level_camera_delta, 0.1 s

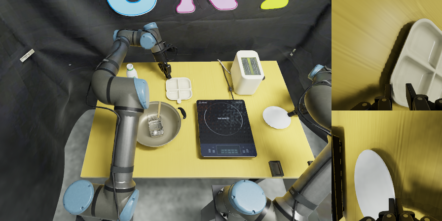R 666 976 565, -75 64 -13, 64 77 10, 3. L -6 958 840, 33 85 -41, 46 -52 -72, 23. Camera 999, -2 85 53, 100 2 0

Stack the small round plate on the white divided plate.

R500500500500500500497 L489441511500500500499
